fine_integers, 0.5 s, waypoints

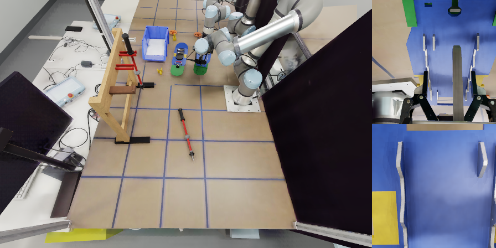R 281 -22 110, 0 2 -100, -98 22 0, 69. L 311 100 214, -17 -76 -63, 98 -22 0, 72. Camera 453 1085 914, -2 -47 -88, -100 -1 3
28117,-2180,11021,-19570,24394,169,6938,31050,10034,21410,18982,15198,-9025,7197

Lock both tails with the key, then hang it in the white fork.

28123,-2183,7331,-19239,23982,829,2985,31049,10040,21404,18986,15198,-9026,3178
